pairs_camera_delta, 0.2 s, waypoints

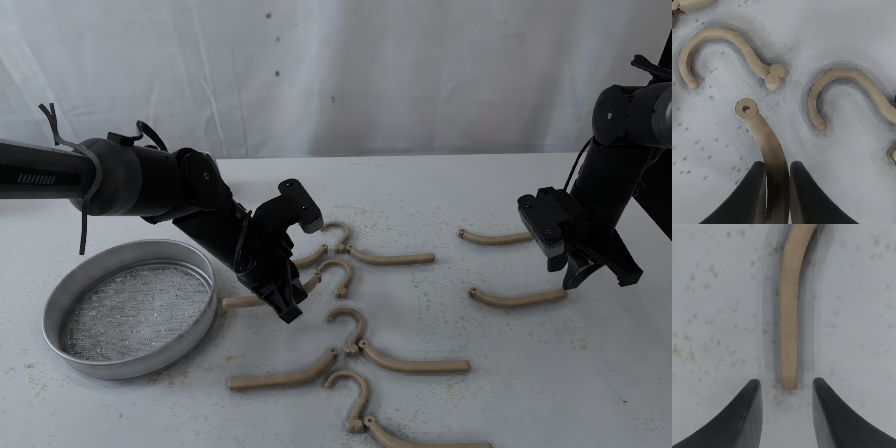R 299 63 594, 1 77 64, -24 -62 75, 29. L -53 83 579, 42 54 73, 44 58 -68, 11. Camera 485, -1 -77 -64

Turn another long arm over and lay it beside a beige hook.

R: position x=+0 y=+3 z=+2 rotation rx=-0.1 ry=+0.6 rz=+0.1 grip=+1 | L: position x=+0 y=+0 z=+0 grip=-11
